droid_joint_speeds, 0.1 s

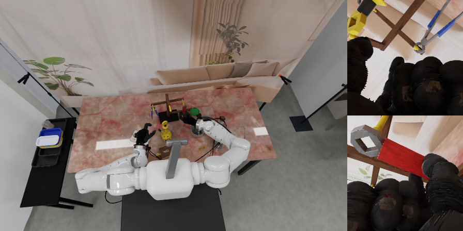R joints -46 -43 13 -71 -139 31 -24, 560 -138 166, 91 16 -38, 10 -98 -16, 15, tips 18 -129 196, 10 -162 195, 8 -122 129, 21 -120 123, 32 -118 111. L joints 72 -31 -17 -121 -3 19 64, 396 103 256, 50 -87 -5, 87 49 8, 39, tips -13 116 191, -12 170 193, -1 122 125, 9 123 120, 18 125 101. Camera -197 -17 1426, 50 -3 -86, -9 -100 -2

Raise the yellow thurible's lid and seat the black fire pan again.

[0.00, 0.00, 0.00, 0.00, 0.00, 0.00, 0.00, 1.00, 0.000, 0.000, 0.000, 0.000, 0.000, 0.000, 0.000, 0.000, 0.000, 0.000, 0.000, 0.000, 0.000, 0.000, 0.000, 0.08, -0.52, -0.01, 0.22, 0.01, 0.22, 0.22, 0.56, 0.000, 0.000, 0.000, 0.000, 0.000, 0.000, 0.000, 0.000, 0.000, 0.000, 0.000, 0.000, 0.000, 0.000, 0.000]
